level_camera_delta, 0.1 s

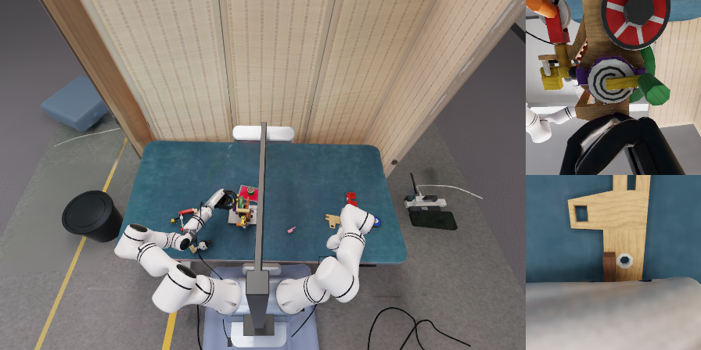R 445 1283 543, 1 100 0, 20 0 98, 30, tips -25 95 122, -43 119 146, -35 73 84, -48 74 69, -61 80 56. L -110 1109 569, 100 -8 -5, 5 -5 100, 0, tips 21 96 104, 51 105 132, 44 73 82, 57 75 69, 70 80 55. Camera 1303, 1 84 54, 100 -1 0

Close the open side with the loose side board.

R499503500500500501498i500500500 L500500500500500500500t500500501
